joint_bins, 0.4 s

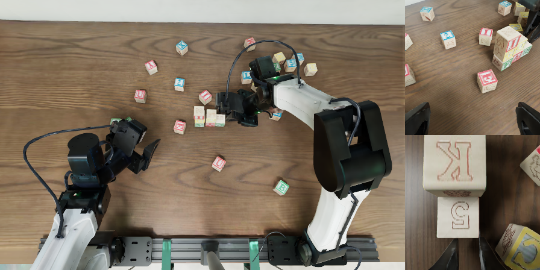R joints 15 121 76 -34 -29 -71, 383 -64 29, 4 51 -86, 100 -2 3, 16. L joints 1 56 16 8 31 19, 285 167 135, 72 -50 -47, -57 -82 0, 68. Camera 62 34 787, 32 -2 -95, 0 -100 2

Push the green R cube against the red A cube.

130 129 129 129 128 130 39 128 128 128 128 128 128 182
